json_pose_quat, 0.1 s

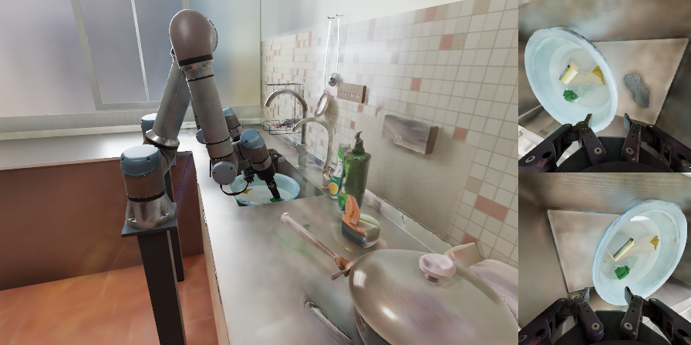R 478 -154 186, 41 31 -86, 0 94 34, 74. L 478 178 182, 40 -31 -86, 0 94 -34, 67. Camera 130 -1134 701, 25 89 -38, 96 -28 0
{"right": {"position": [0.478, -0.154, 0.186], "rotation": [0.206, 0.037, 0.963, 0.168], "gripper": 0.074}, "left": {"position": [0.478, 0.178, 0.182], "rotation": [0.202, -0.037, 0.964, -0.168], "gripper": 0.067}}

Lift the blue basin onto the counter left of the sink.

{"right": {"rotation": [0.206, 0.036, 0.963, 0.168]}, "left": {"position": [0.480, 0.171, 0.124], "rotation": [0.203, -0.038, 0.964, -0.169]}}
